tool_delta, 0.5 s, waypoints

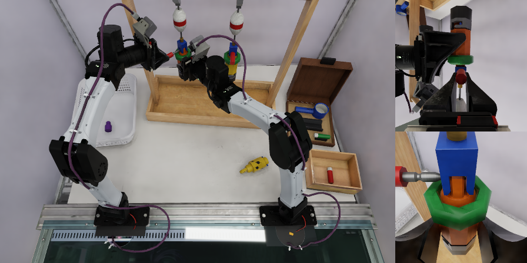R -66 656 674, -62 -1 79, 79 0 62, 44. L -124 583 630, 76 23 60, -62 2 78, 16. Camera 948, -2 87 50, 100 2 0

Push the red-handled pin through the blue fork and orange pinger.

R498498501501500500486 L494498508499500502484
